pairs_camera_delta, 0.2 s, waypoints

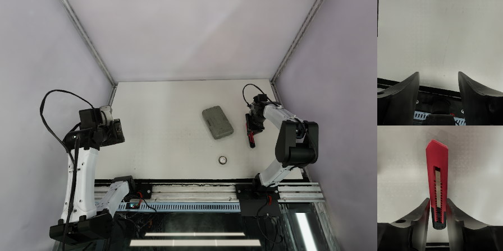R 345 41 901, 4 34 94, 100 -2 -3, 23. L -325 60 725, -9 -6 99, 98 -19 8, 55. Camera 851, -3 -51 -86

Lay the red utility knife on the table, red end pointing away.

R: position x=+2 y=+15 z=+20 rotation rx=-1.6 ry=-0.7 rz=-0.6 grip=-23 | L: grip=+1
